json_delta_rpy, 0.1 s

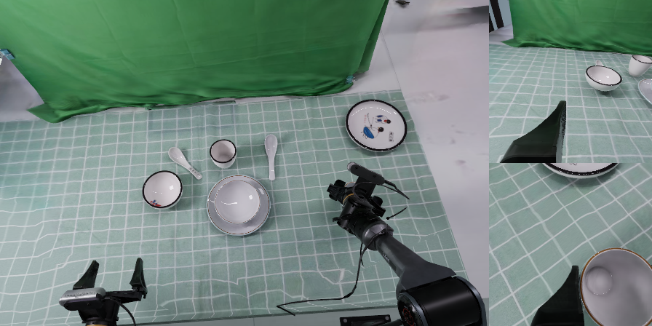R 347 -311 64, 48 -32 -82, -53 -85 2, 71. L 177 286 141, 96 -4 -28, -1 -100 9, 99. Camera 46 -15 936, 42 0 -91, -5 -100 -2

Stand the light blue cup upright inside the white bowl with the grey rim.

{"right": {"position": {"x": 0.1, "y": 2.6, "z": 8.2}, "rotation": {"roll": -0.1, "pitch": 0.0, "yaw": 0.6}, "grip": 0.56}}
